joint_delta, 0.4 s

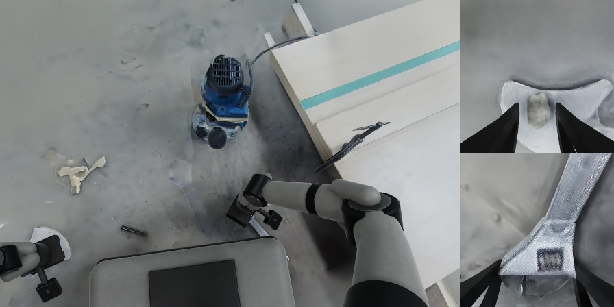R joints -46 30 -97 -73 -119 -39 -6, 295 -168 13, 0 -1 -100, -79 62 0, 64. L joints 24 79 -6 -112 -78 -43 -33, 224 369 26, -1 -1 -100, -32 95 0, 33. Camera 182 8 978, 29 -16 -94, -13 -98 13

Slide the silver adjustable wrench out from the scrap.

R472436465555507508538459 L483575503414640546416502
